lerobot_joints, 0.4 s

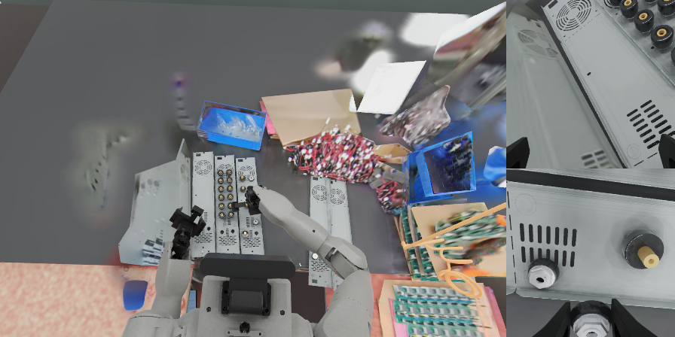R joints -37 -26 61 92 47 -39 89, 513 -14 70, 1 1 -100, 97 25 1, 28. L joints -25 11 1 -129 -32 46 28, 444 258 164, 78 1 -62, -32 -85 -41, 90. Camera 64 0 1345, 46 0 -89, 5 -100 2
{"right_j1.pos": -36.8, "right_j2.pos": -25.8, "right_j3.pos": 61.4, "right_j4.pos": 91.6, "right_j5.pos": 46.7, "right_j6.pos": -39.2, "right_j7.pos": 89.5, "right_grip.pos": 31, "left_j1.pos": -25.1, "left_j2.pos": 10.8, "left_j3.pos": 1.3, "left_j4.pos": -129.2, "left_j5.pos": -32.1, "left_j6.pos": 46.2, "left_j7.pos": 27.8, "left_grip.pos": 100}

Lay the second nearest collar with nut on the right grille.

{"right_j1.pos": -32.5, "right_j2.pos": -33.9, "right_j3.pos": 67.9, "right_j4.pos": 107.5, "right_j5.pos": 47.6, "right_j6.pos": -44.5, "right_j7.pos": 89.2, "right_grip.pos": 19, "left_j1.pos": -25.5, "left_j2.pos": 10.7, "left_j3.pos": 1.5, "left_j4.pos": -129.2, "left_j5.pos": -32.0, "left_j6.pos": 45.8, "left_j7.pos": 27.7, "left_grip.pos": 99}
